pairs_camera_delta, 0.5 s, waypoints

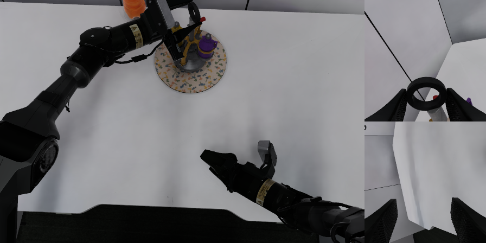R 66 90 773, -74 -37 56, 34 51 79, 60. L 20 -238 767, 85 -41 34, 39 91 12, 45. Camera 872, 0 -31 -95

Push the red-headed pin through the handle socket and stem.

R: position x=+0 y=+0 z=+0 rotation rx=+0.0 ry=+0.0 rz=+0.1 grip=-1 | L: position x=+1 y=+7 z=+17 rotation rx=-0.8 ry=+0.9 rz=+0.1 grip=-45
